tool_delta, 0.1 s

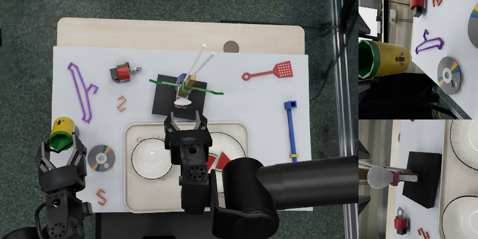R 66 658 40, -1 76 65, -100 4 -6, 52. L -228 703 -17, -23 43 87, -97 0 -26, 67. Camera 867, 8 100 6, 100 -8 0

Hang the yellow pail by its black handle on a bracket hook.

R500500500500500500501 L506500498501499500459
